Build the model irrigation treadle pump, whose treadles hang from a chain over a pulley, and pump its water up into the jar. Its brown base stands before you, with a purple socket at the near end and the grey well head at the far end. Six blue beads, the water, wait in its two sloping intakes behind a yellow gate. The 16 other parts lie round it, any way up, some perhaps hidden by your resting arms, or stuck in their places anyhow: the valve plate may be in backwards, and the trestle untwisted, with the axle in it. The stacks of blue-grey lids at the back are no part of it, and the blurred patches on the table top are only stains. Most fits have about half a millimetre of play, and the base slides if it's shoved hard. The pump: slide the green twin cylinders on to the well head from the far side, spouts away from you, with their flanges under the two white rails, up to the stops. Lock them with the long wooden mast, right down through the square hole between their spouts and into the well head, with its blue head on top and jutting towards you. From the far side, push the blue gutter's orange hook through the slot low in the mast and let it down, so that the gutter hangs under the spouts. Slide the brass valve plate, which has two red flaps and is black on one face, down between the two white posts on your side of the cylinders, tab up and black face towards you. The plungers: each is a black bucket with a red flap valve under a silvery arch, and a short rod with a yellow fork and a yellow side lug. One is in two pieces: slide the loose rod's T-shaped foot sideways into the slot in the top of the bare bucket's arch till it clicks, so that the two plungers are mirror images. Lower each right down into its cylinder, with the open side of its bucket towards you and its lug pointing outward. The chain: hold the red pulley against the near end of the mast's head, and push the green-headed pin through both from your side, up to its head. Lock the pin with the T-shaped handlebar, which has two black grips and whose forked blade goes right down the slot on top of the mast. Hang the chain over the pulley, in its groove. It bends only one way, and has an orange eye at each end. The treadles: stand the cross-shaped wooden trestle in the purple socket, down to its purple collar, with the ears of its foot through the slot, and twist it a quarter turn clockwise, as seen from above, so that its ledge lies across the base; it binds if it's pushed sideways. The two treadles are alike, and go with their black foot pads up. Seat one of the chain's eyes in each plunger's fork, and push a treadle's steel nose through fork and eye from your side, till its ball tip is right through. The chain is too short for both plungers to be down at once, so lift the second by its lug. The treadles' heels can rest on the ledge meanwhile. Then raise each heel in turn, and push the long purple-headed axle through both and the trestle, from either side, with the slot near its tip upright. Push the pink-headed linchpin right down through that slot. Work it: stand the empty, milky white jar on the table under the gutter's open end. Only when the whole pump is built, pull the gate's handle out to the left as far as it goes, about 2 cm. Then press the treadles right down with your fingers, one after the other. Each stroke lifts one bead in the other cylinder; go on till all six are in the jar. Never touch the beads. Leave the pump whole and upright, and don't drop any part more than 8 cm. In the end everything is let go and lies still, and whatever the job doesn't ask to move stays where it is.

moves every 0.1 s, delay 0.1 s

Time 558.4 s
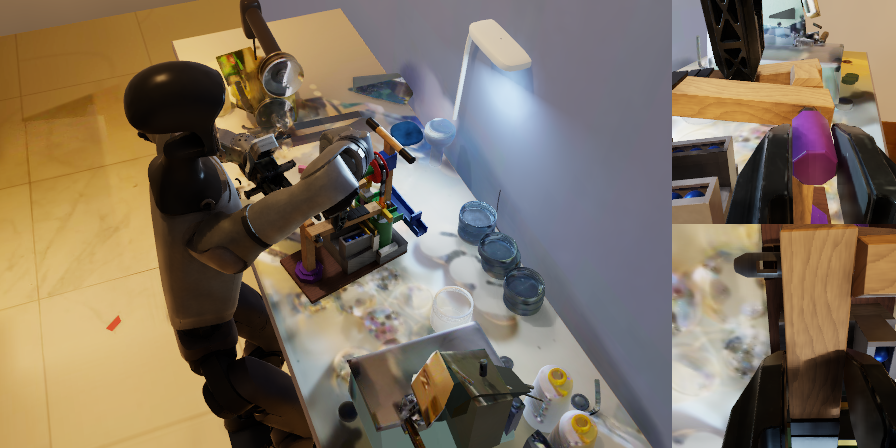C548 R498720446496600493448504585022e496655411 L479716457553499415415499447016e411707507

L502500494
L502500494
R500500500500500500500 L500500500
R500500500 L500500500
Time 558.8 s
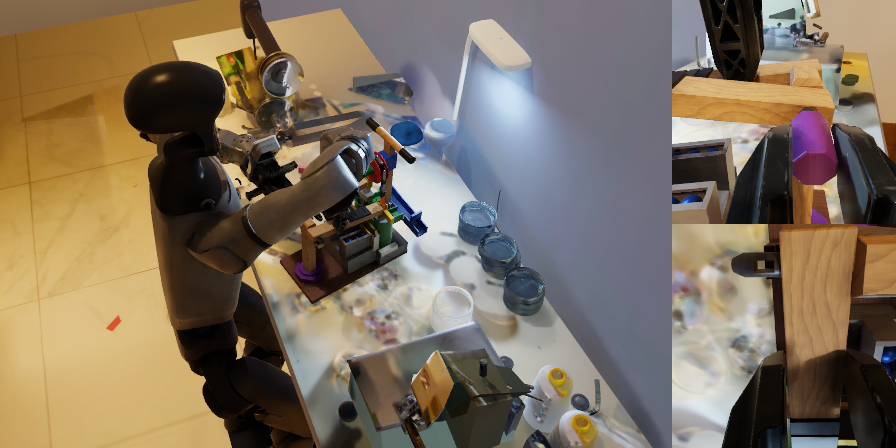C548 R499720446497600491448506585022e496655411 L480716456553499415415499447016e412707507

hold
hold
hold
R500500501500500500514 L500500501
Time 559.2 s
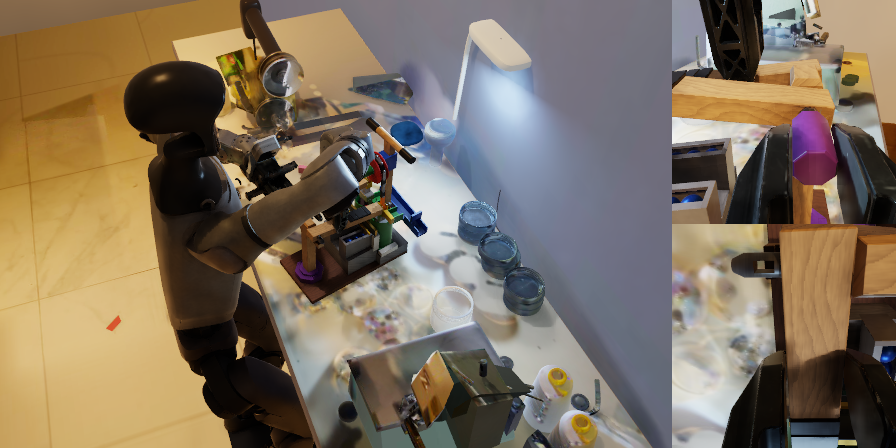C548 R499720446497600492448505585022e496655411 L480716456553499415415499447016e412707507

R499500502500500500506 L499501502
L499500502
R502500498
R502500498
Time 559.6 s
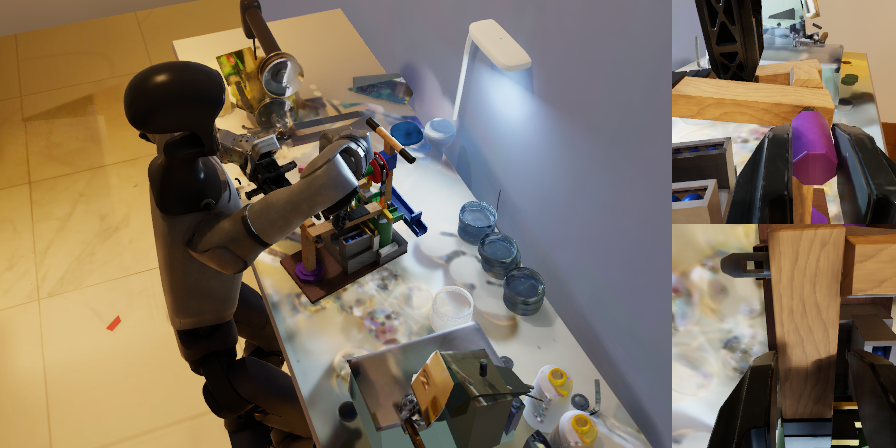C548 R498720447495600493448504585029e496655411 L479716456553499415415499447016e412707507

R502500498
R502500498
R502500498
hold
L500501499
L501500498
L502501497
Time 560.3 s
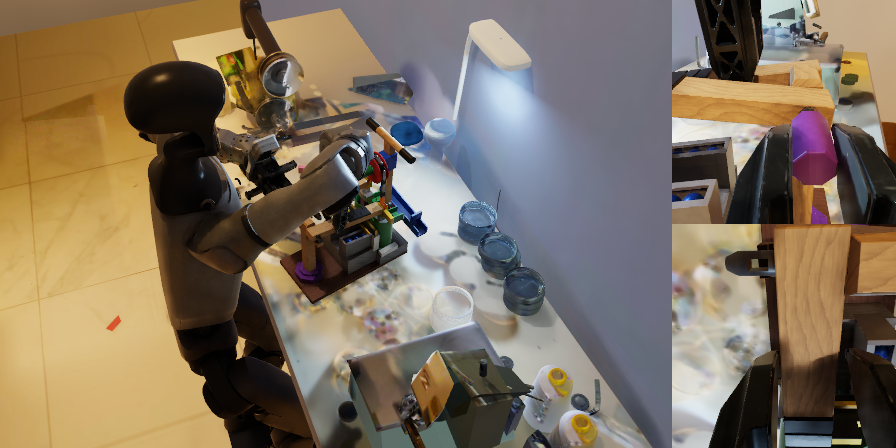C548 R498720447496600492448505585029e496655411 L479716456553499415415499447016e412707507

L502501495
L502501494
L503501494
L500500500
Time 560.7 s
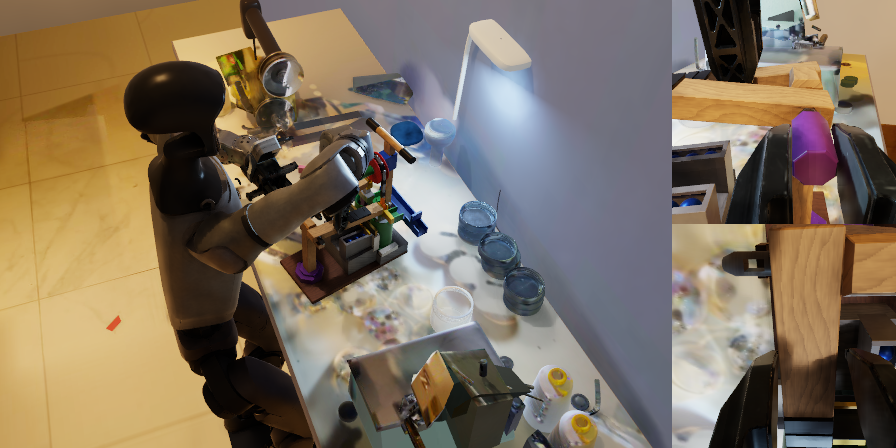C548 R499720446497600491448506585029e496655411 L480716455552499415415499448016e412708507

R498500502 L500500500
R498500502
hold
hold
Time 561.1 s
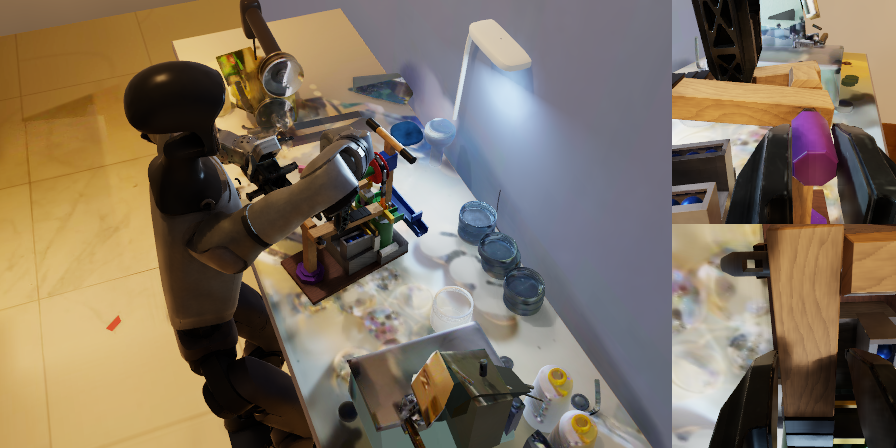C548 R499720446497600492448506585029e496655411 L480716455553499415415499447016e412708507

hold
L500500499500501500514
L500500499500501500510
L500500499499500500505
hold
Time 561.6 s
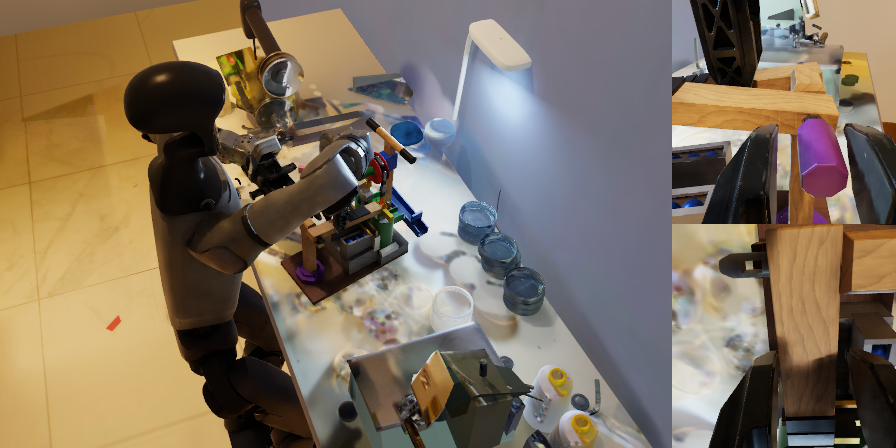C548 R498720447496600493448504585029e496655411 L480716455552499415415500448027e413708507

hold
hold
L496501506
L493501510
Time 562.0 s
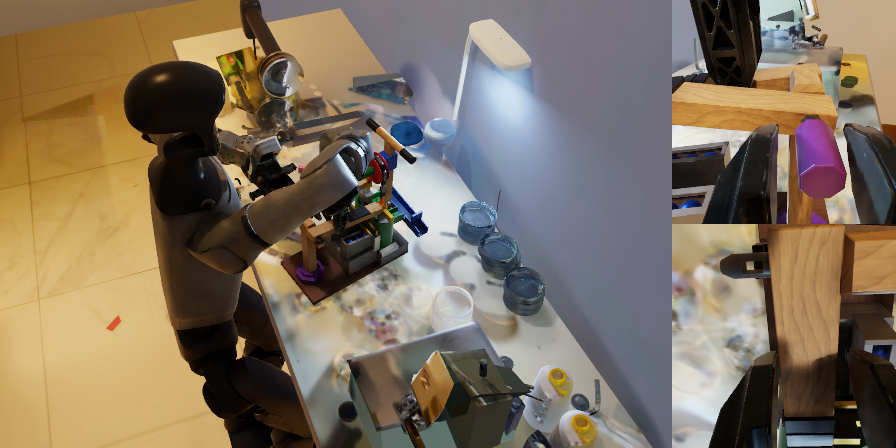C548 R498720447496600492448505585029e496655411 L480716455552499415415499448026e412708507

L493499513
L495498511
L496498510
L497498508
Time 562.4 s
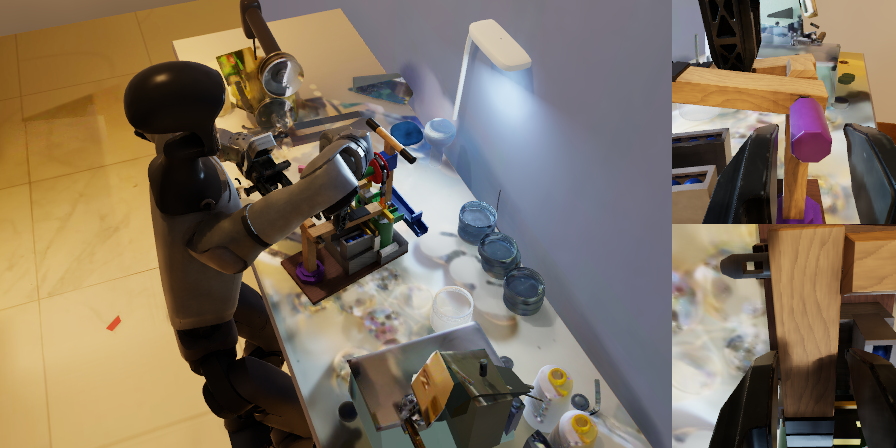C548 R498720446496600492448505585029e496655411 L477716458552499415415498448026e410705506

L498498507
L498499507
L497500507
L497500507
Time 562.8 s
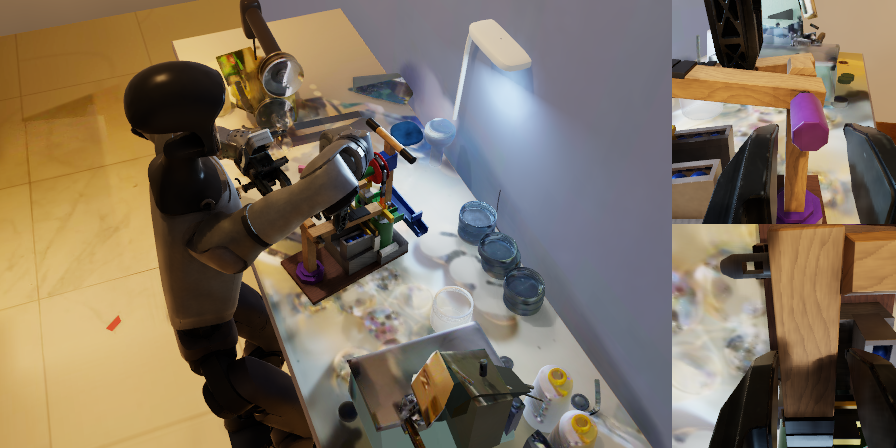C548 R498720446496600492448505585029e496655411 L476716460552499415415498448026e409704506

L499499505
L500499503
hold
hold
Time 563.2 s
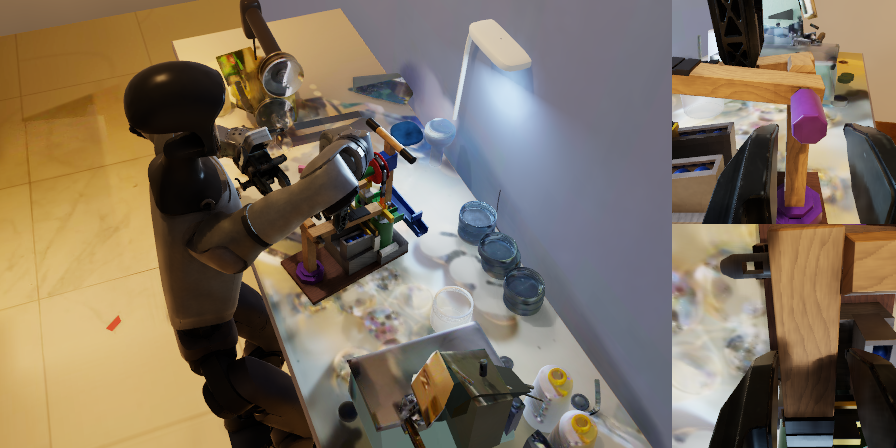C548 R498720446496600492448505585029e496655411 L475716461552498415415498448026e408703506

hold
L501500501501500500474
L501500501500500500474
L500500501500500500488
hold
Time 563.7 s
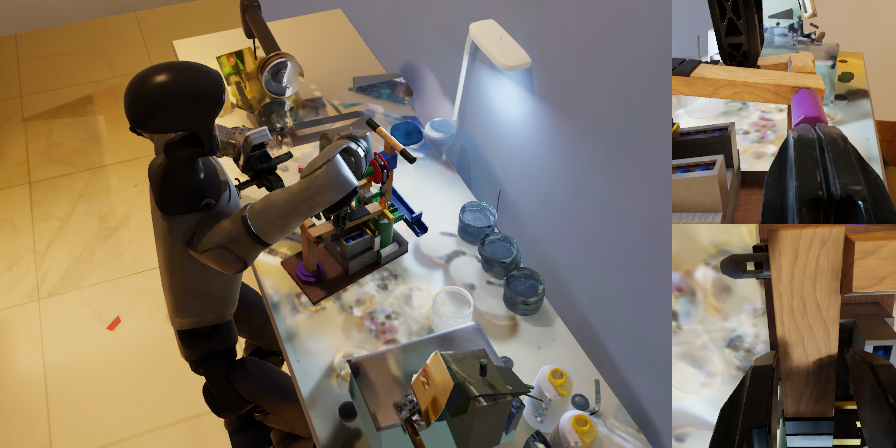C548 R498720446496600492448505585029e496655411 L476716462552499415415499448000e408703506

hold
hold
L502501499
L502502498
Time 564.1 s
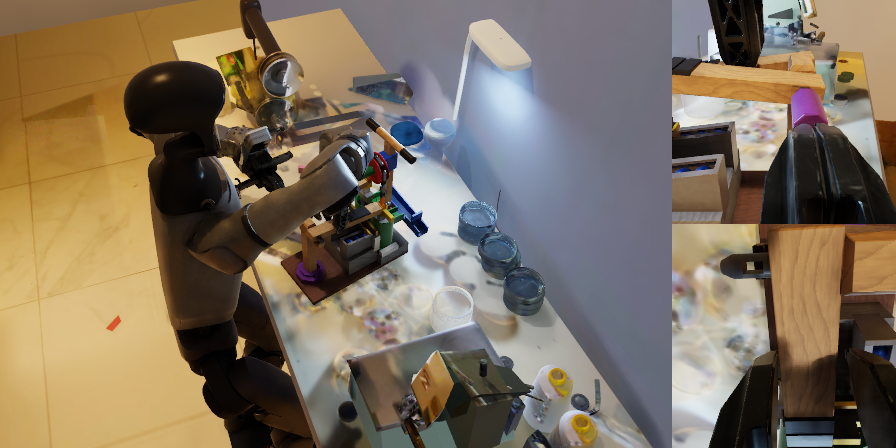C548 R498720446496600492448505585029e496655411 L475716462552499415415499448000e408703506

L502504496
L502505496
L502503496
L501501497
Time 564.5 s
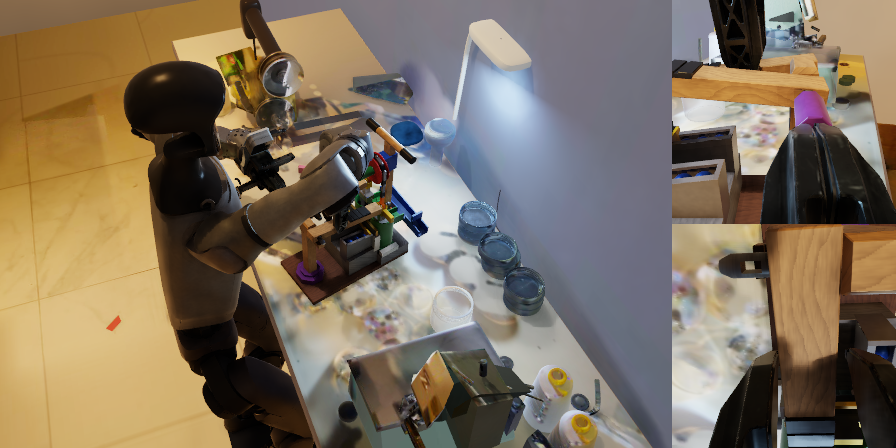C548 R498720446497600491448506585029e496655411 L476716461552498415415499448000e409704506

L501501497
L500500500
hold
hold
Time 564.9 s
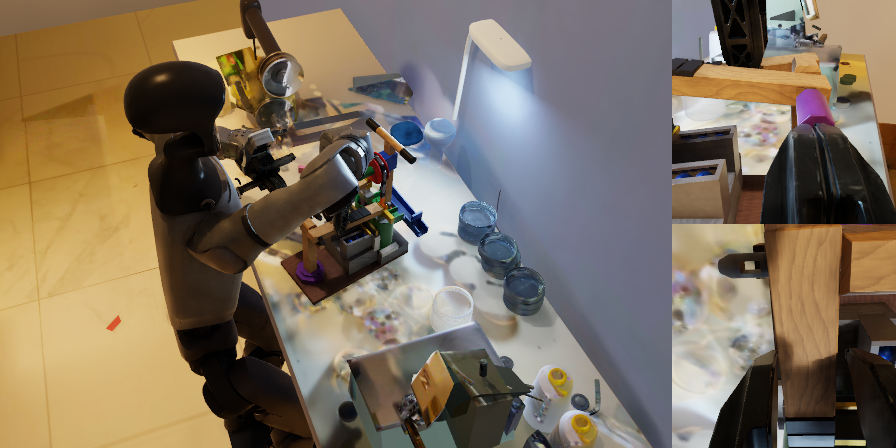C548 R498720446497600491448506585029e496655411 L477716461552498415415499448000e409704506

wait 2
L501499499
L501498499
L500497498
L500496497
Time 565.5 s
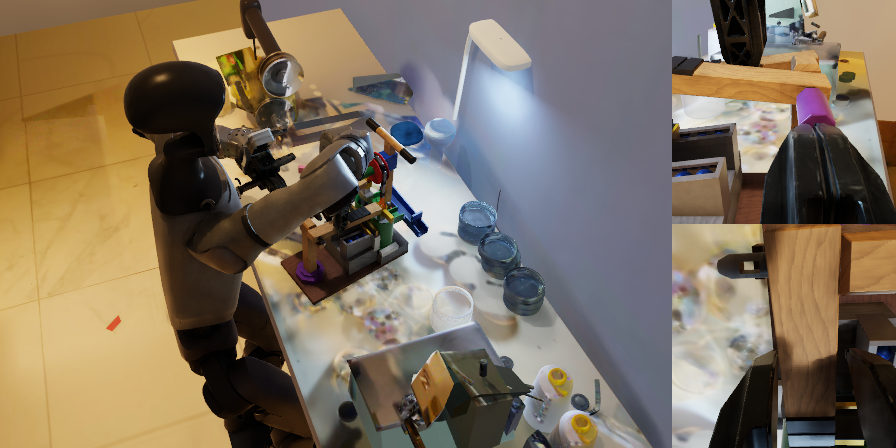C548 R498720446497600491448506585029e496655411 L477716461552499415415499448000e409704506

L501496496
L501496496
L501496497
R499500502 L500497498
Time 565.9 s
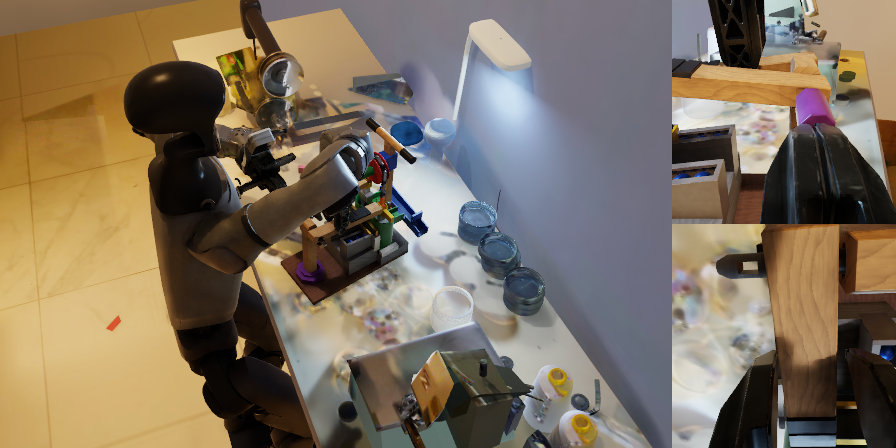C548 R499720446497600491448507585029e496655411 L477716460552500415415498448000e409704507

R498500502 L500497498
R499500502 L500497498
R498500502 L500497498
R498500502 L500497498
R498500502 L500497498
R498500502 L500497498
R499500499 L500498500
R499499497 L499499501
R496499495
R494499493
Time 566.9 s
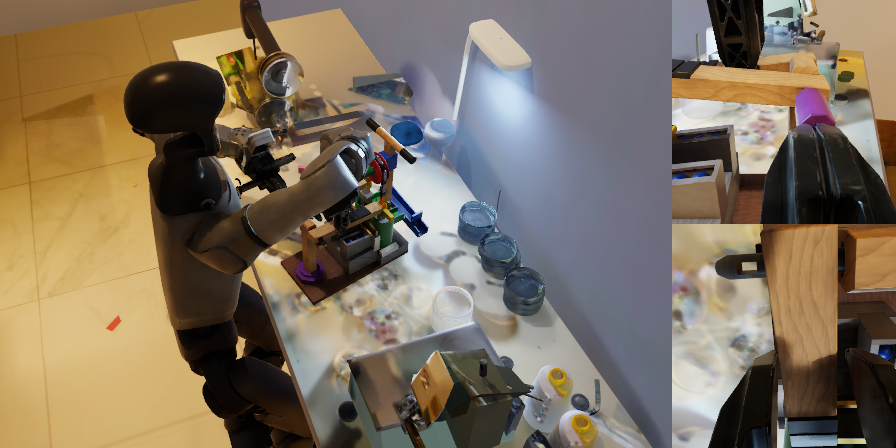C548 R498720446496600492448505586029e496655411 L477716460552500415415498448000e409704507

R495499494
R496500494
R498500494
R497500493
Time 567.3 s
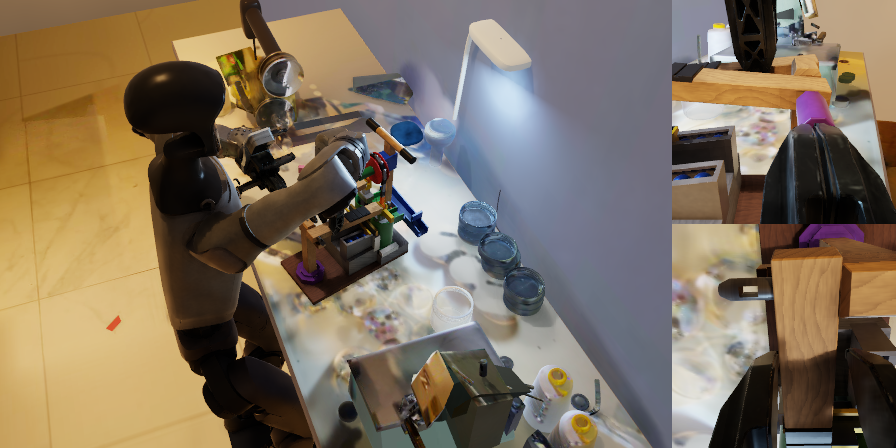C548 R496720445496600493447504585029e495653409 L477715460552499415415499448000e409704507

R498500494
R498500496
R498501498
R499501498
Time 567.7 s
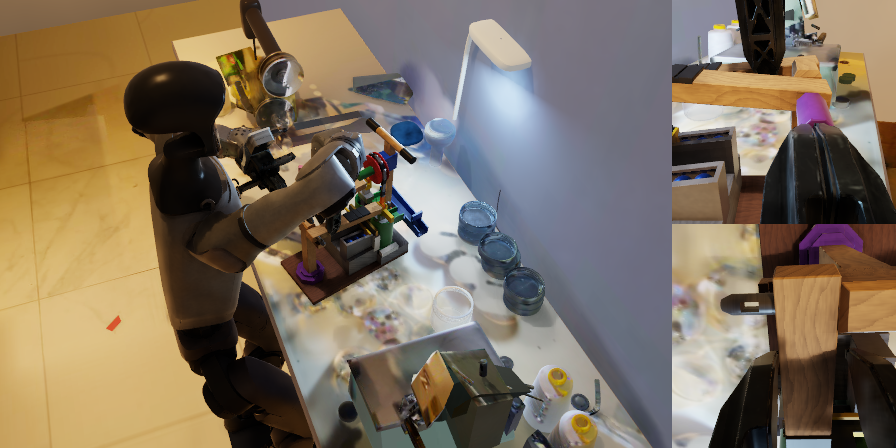C548 R495719444497600493448504585029e494653408 L477715460552499415415499448000e409704506

R499501498
R499501498
R499501498
R499501498
R499501498
R499501498
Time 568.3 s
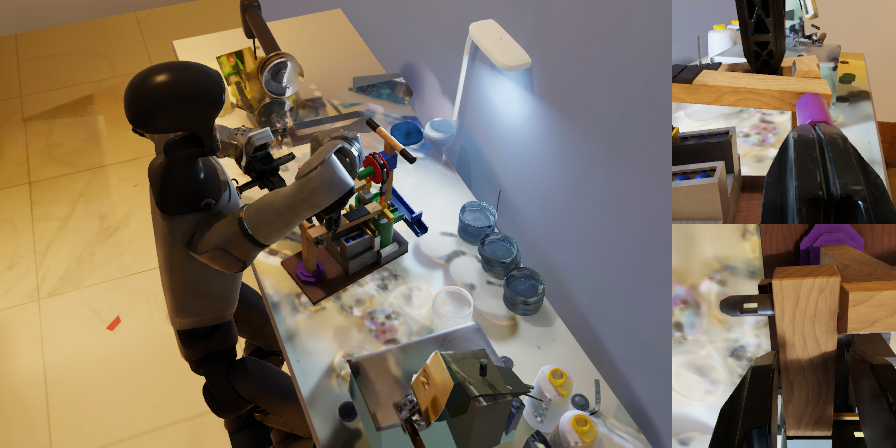C548 R495719444497600493448505585029e494652409 L477715460552499415415499448000e409704506

hold
L501500499
L501500498
L501501496499499500500
L501501495
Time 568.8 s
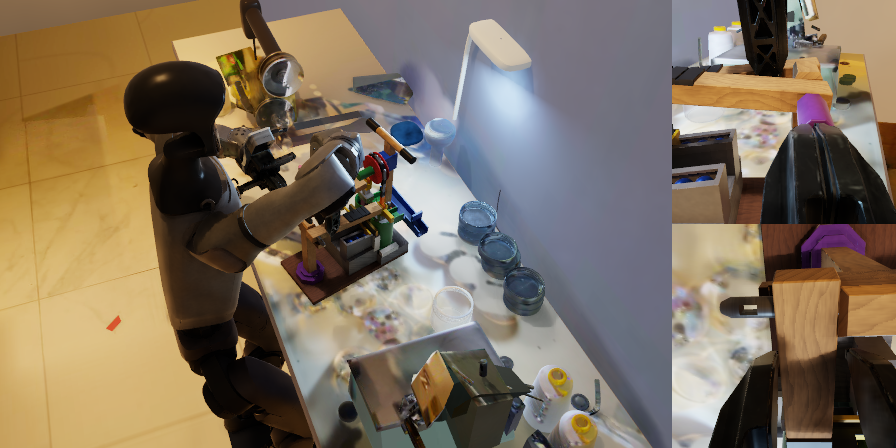C548 R495719444497600492448505585029e494652409 L477715460553498415415499447000e409704506

L501501495
L501501495
L500501496
L500501497
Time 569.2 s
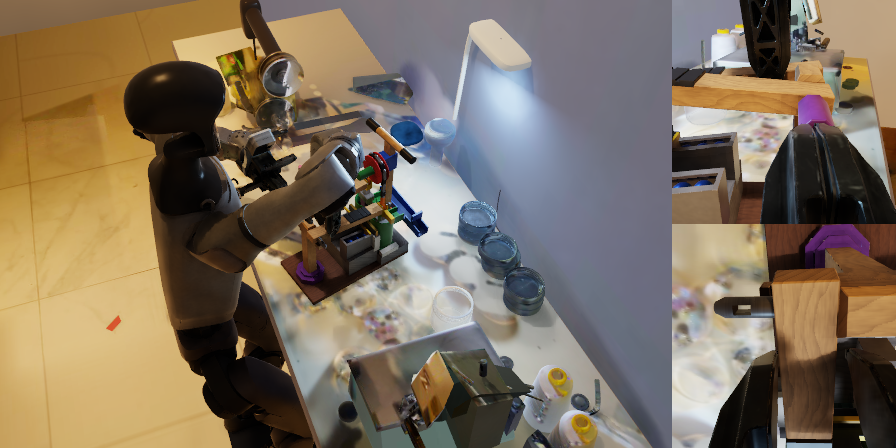C548 R495720443497600491448506585029e494652409 L478715459554497416416498446000e409705506

L499501497
L499501498
L499501498
L499501498
L499501498
L499501498
R501494499 L494499505
R502488497 L489498513
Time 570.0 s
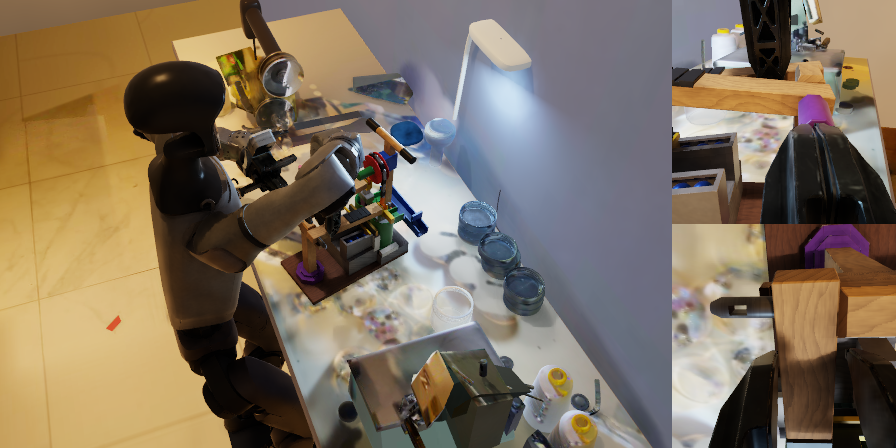C548 R495719443496600492448505585029e494652409 L478715459554498416416498446000e409705506

R504480497 L495504516502500503500
R506476497 L505510516504499506500
R505483498 L515522513506498513514
R505491498 L520532512507497518506
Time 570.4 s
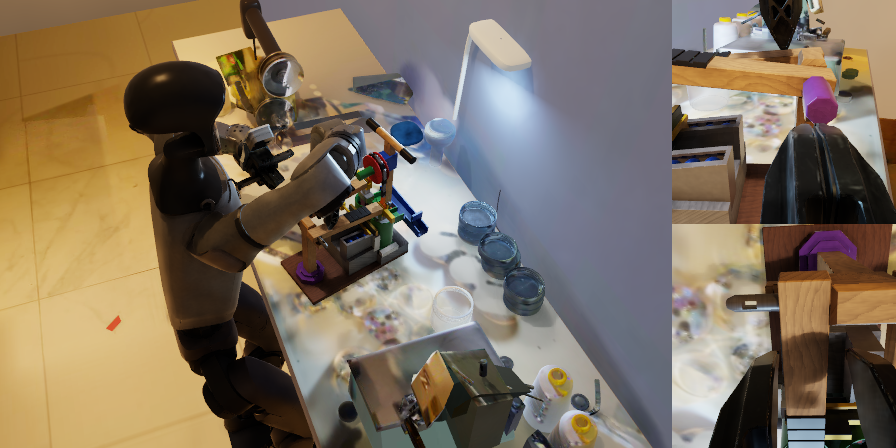C548 R494713443495600493447503585029e493651407 L477717464554502416416496446002e409702507

R505497498 L514526508505497515500
R505498498499501497500 L512529509506496516500
R505498498499501497500 L514532512508496518505
R505498498499501497500 L518536516511495520507
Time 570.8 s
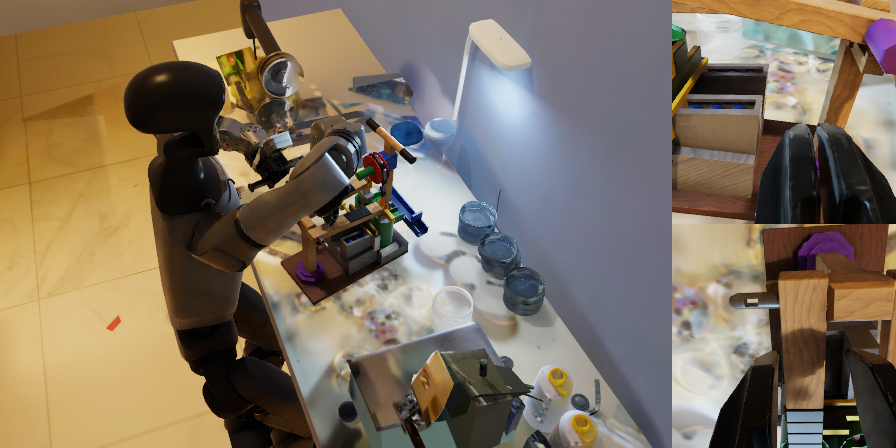C548 R494712443494600493447503585029e492650407 L483725467555517418419486443003e414702510

R506498498 L515538518512494522506
R506499498 L512537521513493522507
R505499498 L511534523513493521505
R505499498 L509531527514492520506
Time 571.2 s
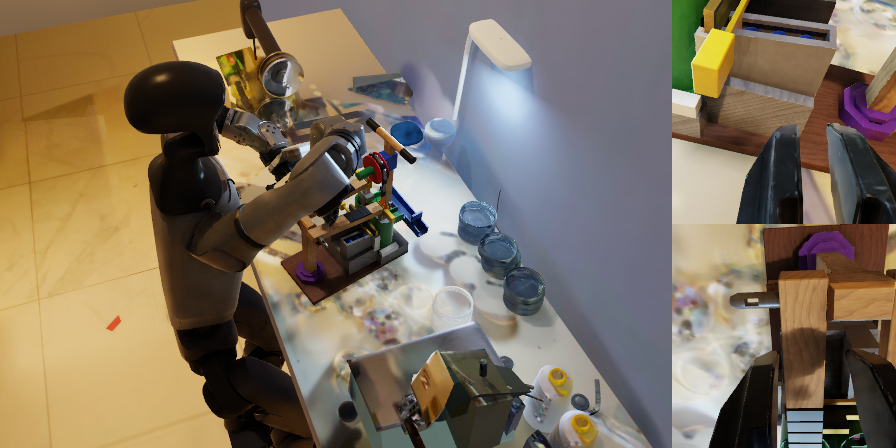C548 R494712443494600493447503585029e492650407 L489736472553540425427477436012e422703512

R506499498 L507529529514492519500
R506498498 L505525531515491519507
R506498498 L504522533516491518505
R506498498 L502518534516490517500
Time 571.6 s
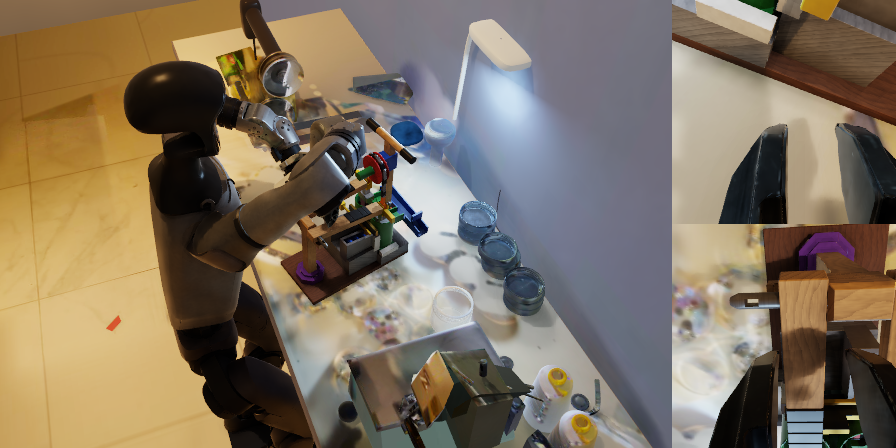C548 R494712443494600493447503585029e492650407 L492745481547562438438474426020e428702513

R505499498 L500515537516489516500
R505499498 L499511538515489515500
R505499499 L498507538515489514500
R504499498 L497503540516489514500
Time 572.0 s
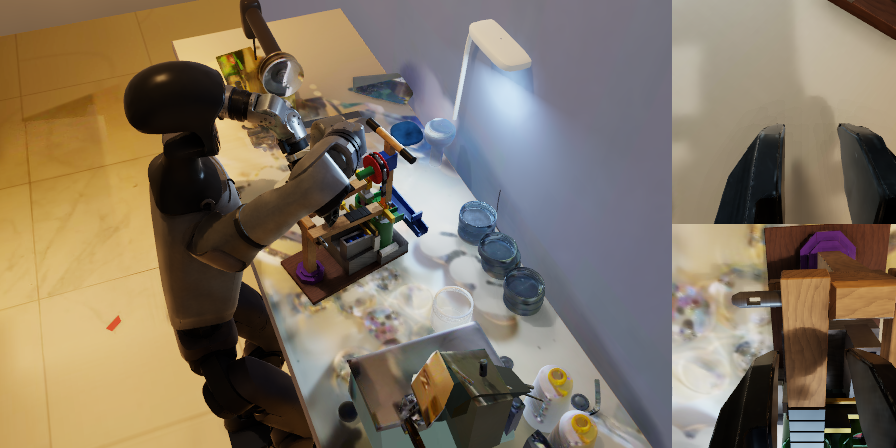C548 R494712443495600493448504585029e492650407 L493749492540580455451477416021e433700514

R504499498 L495500541517488514500
R504499499 L493497542517487513500
R504500498 L491495539515488512500
R504499498 L493495531511491508500
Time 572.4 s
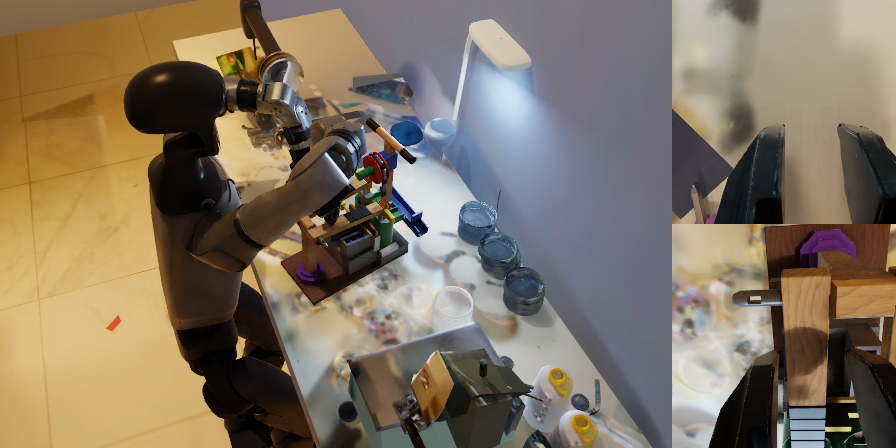C548 R494712443495600493448504585029e492650407 L491749503530592474464485408021e438697515

R504499498 L494494528510491506500
R504500499 L495492525509492505500
R504500499 L496491523509493504500
R504500499 L496492521508494504500
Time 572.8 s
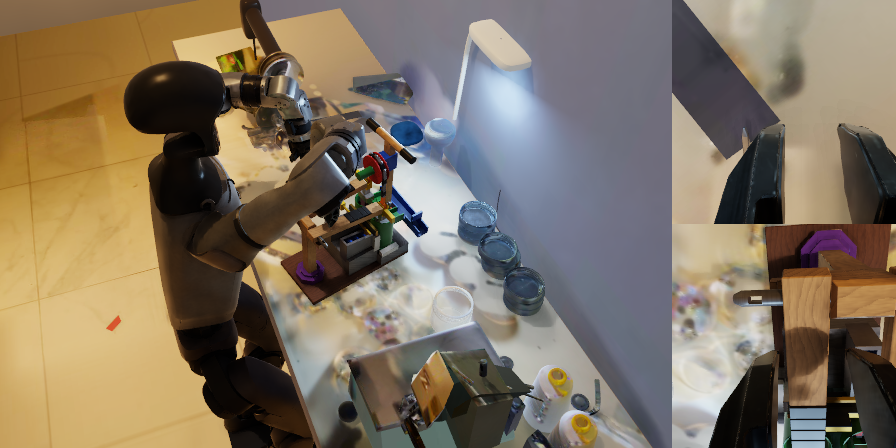C548 R494712443495600493448504585029e492650407 L489748510523596484472491404021e439696515

R504499499 L498494517506495502500
R504499499 L499493515506495501500
R503500499 L499493513505495501500
R503500499 L500492513505496501500e501489501
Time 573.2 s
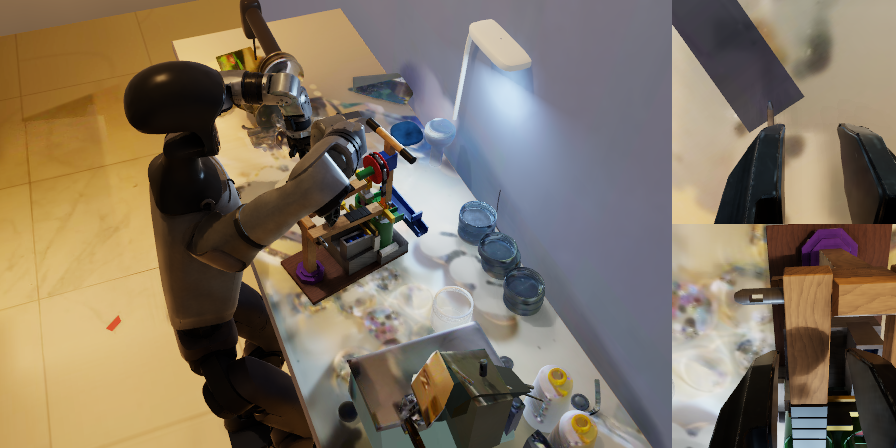C548 R494712443495600492448504585029e492650407 L487747513519598490476495403021e440694515

R503500499 L501492512504496500500e501488501
R503500499 L498495510503496501500
R503500499 L498496510503496501500
R503500499 L500494509503497500500
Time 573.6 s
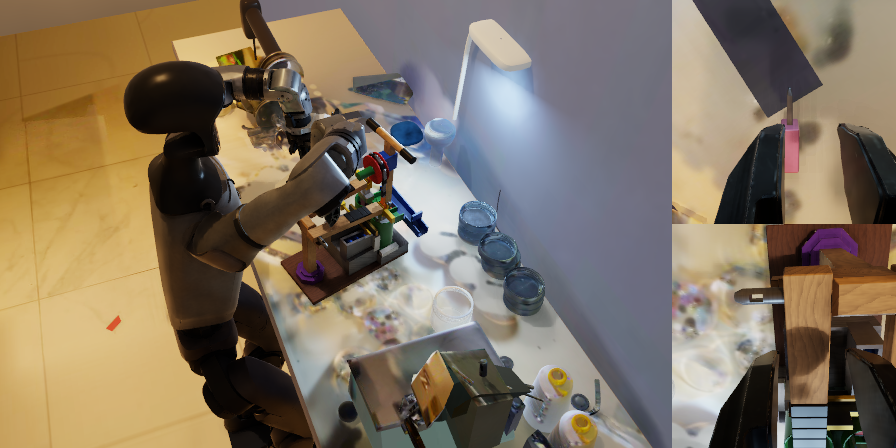C548 R495712443495600492448504585029e492650407 L486746515518598494478498402021e441692515

R502500499 L501495509502497499500
L501495508502497499500
L502495507502498499500
L502495506
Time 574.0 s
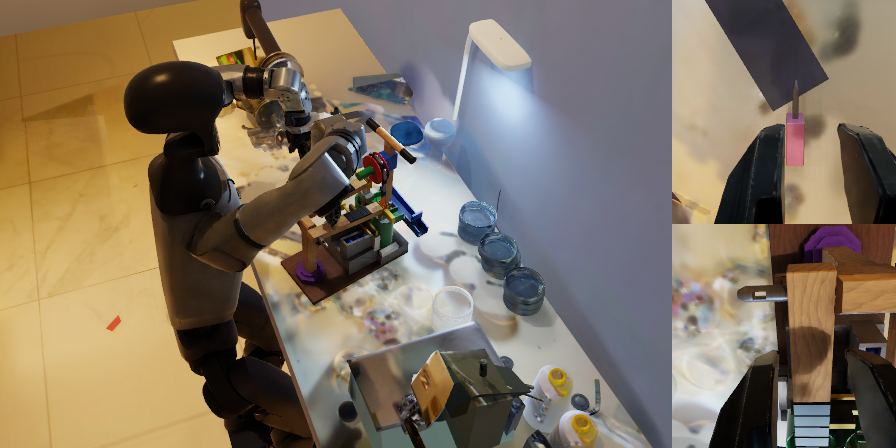C548 R495712443496600492448505585029e492650407 L486746516517598495479499402021e441692515

L503496506502498499500
L503496506502498498500
L503495506502498498500
L503495506502498498500
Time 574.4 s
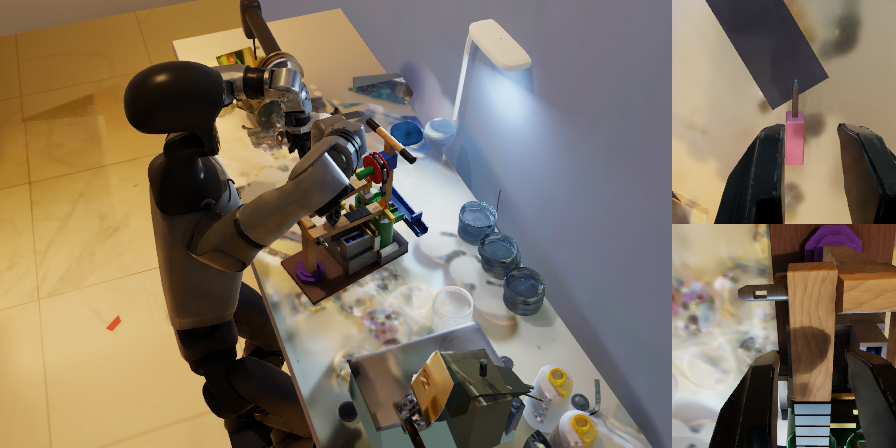C548 R495712443496600492448505585029e492650407 L486746516516599495480499402021e441692515

L503495506
L503495506
L503495506
L503495506
L503495506
L503495506
L503495505
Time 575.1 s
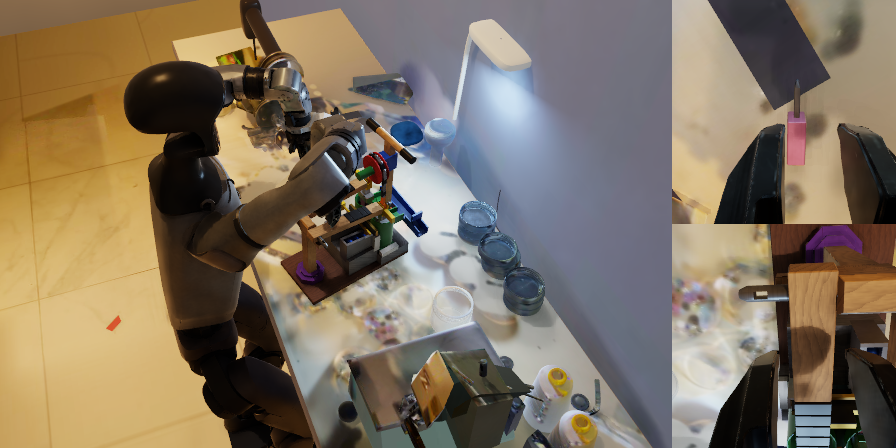C548 R495712443497600492448505585029e492650407 L486746516517599496480499402021e441692515

L502496505
L502496505
L502497504
L502497504
L502497504
L501497504
L501497504
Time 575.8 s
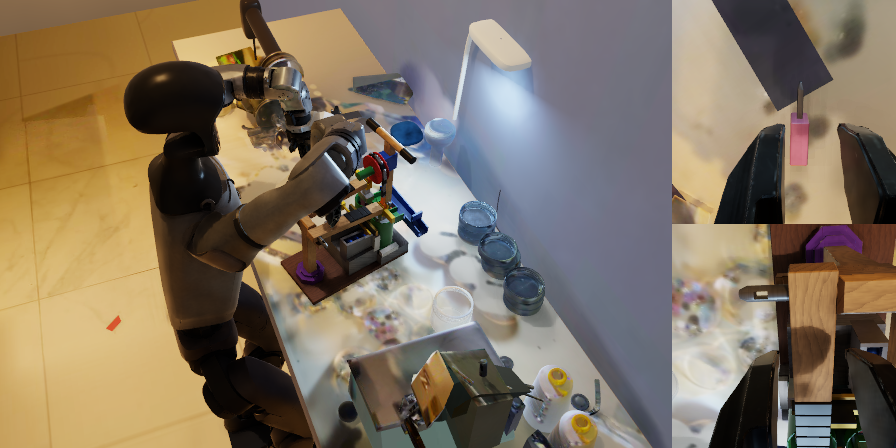C548 R495712443497600492448505585029e492650407 L486745517517598496480500402021e441692515

L501497504
L501497504
L502497504e500498500
L502497503e500498500
L502497503e500498500
L501498503e500499500
L501498503
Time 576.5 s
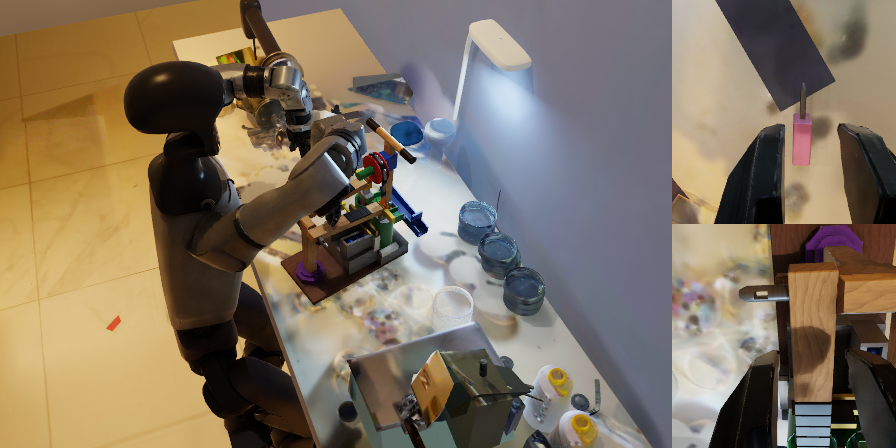C548 R495712443497600492448505585029e492650407 L486745517517598497481500402021e441691515

L501498503
L501498503
L501498503
L501498504
L501498503
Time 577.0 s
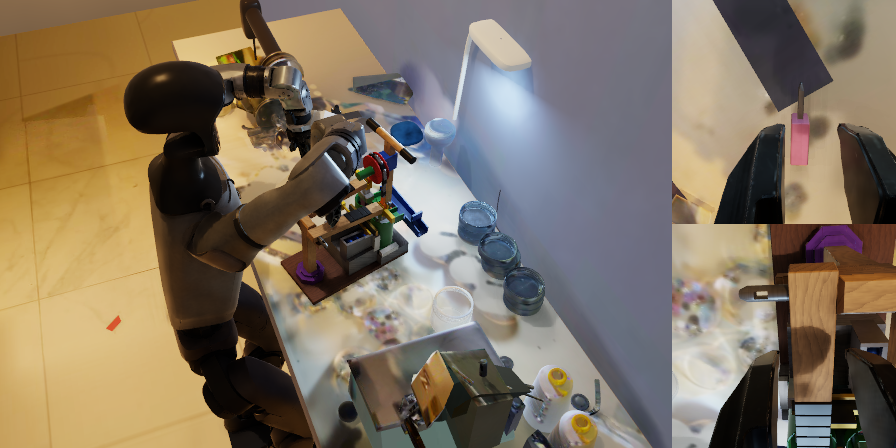C548 R495712443497600492448505585029e492650407 L486745517517598496481499402021e441691515

L501498503
L501498503
L501498503
L501498503
L501498503
L501498503
L501498503
L501498503
L501498503
L501498503
L501498503
L501498503
L501498503
L501498503
L501498503
L501498503
L501498503
L501499502
L501499502
L502506502501501499500
L503513501
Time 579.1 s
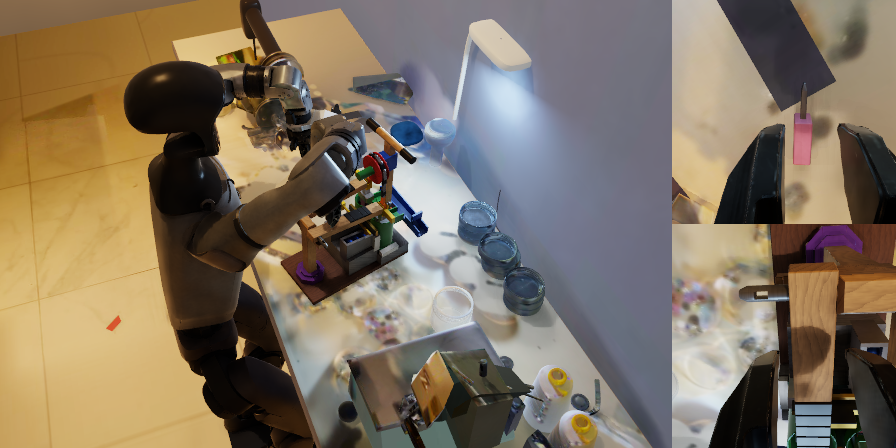C548 R495712443497600492448505585029e492650407 L486745517518598496481500402021e441691515

L503513501502502499500
L503511501
L503510501
L503510500
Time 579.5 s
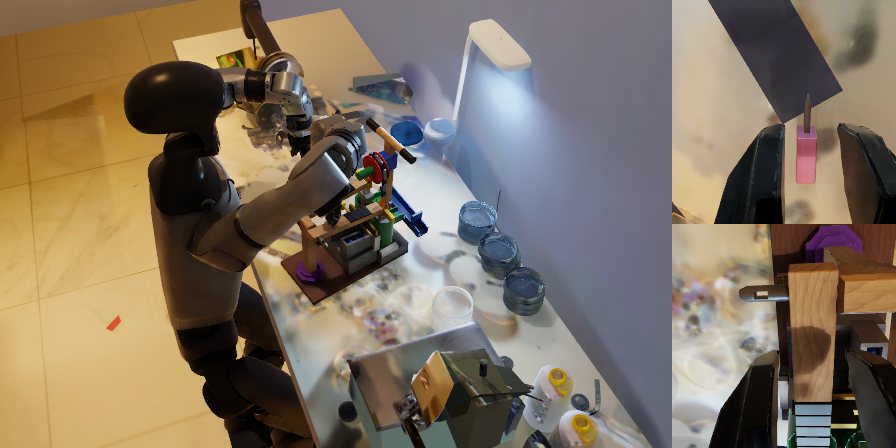C548 R495712443497600492448505585029e492650407 L487749517518598497479501402021e441693515

L502507501
L501506502
L501506501
L501507501
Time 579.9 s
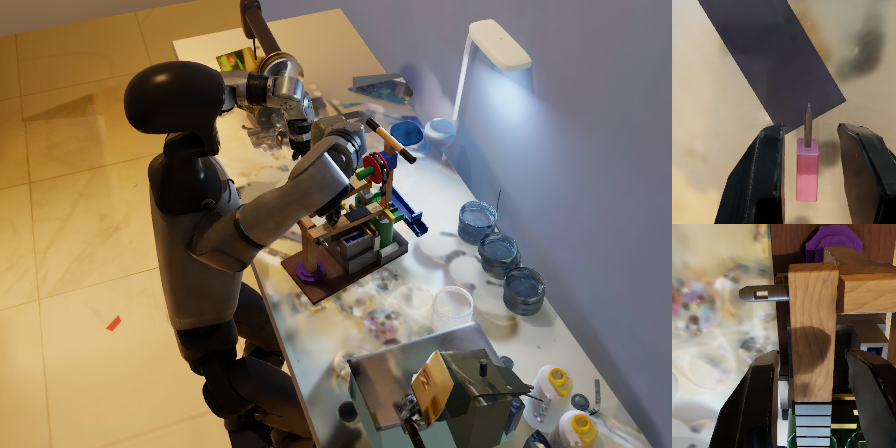C548 R495712443497600492448505585029e492650407 L488751517518598497479501402021e442695515

L502507501e502498500
L502507501e503498500
L500505499500500500494
L499503499500500501494
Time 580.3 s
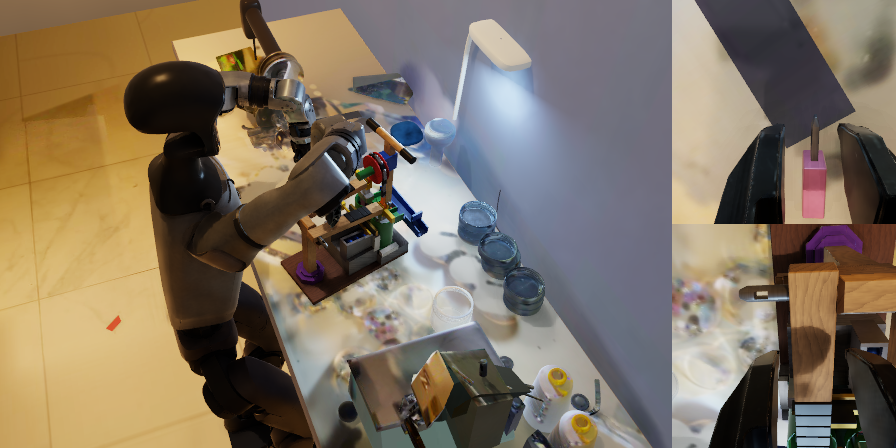C548 R495712443497600492448505585029e492650407 L488753518519598498479502402020e442694515

L500501498499500500490
L499501499500500500491
L500501499500500500493
L501500500500500500495
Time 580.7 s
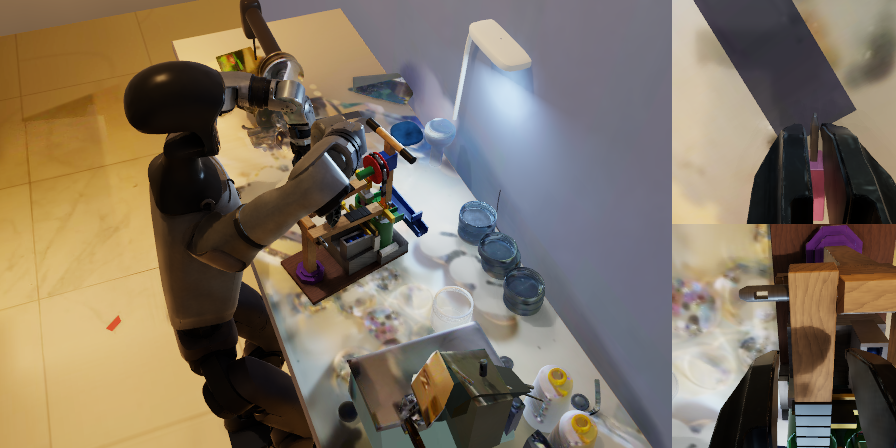C548 R495712443497600492448505585029e492650407 L488754518518598498479502402005e442695515

hold
hold
hold
hold
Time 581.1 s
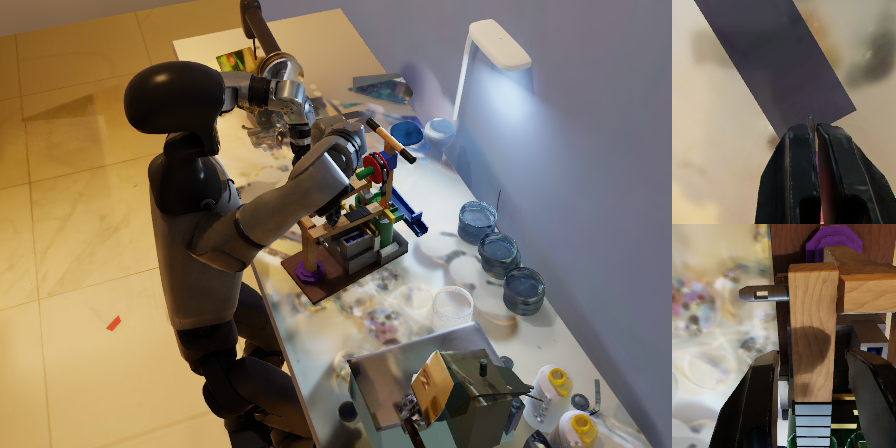C548 R495712443497600492448505585029e492650406 L488754517518598498479502402003e442694515

L500500500500500500504
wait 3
R501490502503499500500 L500491499
R502480504506498500500 L500482499
R502470508510497500500 L504478493497502499500
R502466510513496500500 L507480487493503497500
R503462511516495499500 L511482478488505496500
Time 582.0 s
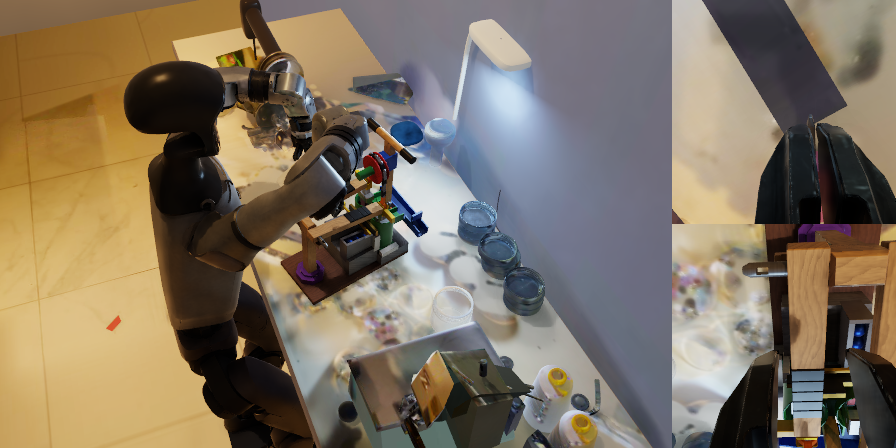C548 R496705444498600500447499585029e491649404 L489748517519598497478501402003e443692515

R503460513517494499500 L514482472485506494500
R502471510512495499500 L512487477488505495500
R502471511514495499500 L512484474486505495500
R503467512517494499500 L515478469483506493500
